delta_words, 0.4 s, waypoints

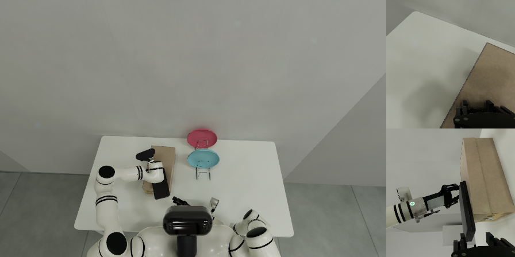R -70 1185 350, -87 0 50, 1 100 0, 41. L -209 1175 527, -20 89 41, 90 0 45, 37. Camera 1300, 2 82 57, 100 -2 0

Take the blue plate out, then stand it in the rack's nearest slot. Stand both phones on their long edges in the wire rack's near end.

R right 0 tipaway 0 close 1 L right 11 up 39 away 3 tipaway 1 cw 3 tipleft 3 close 1
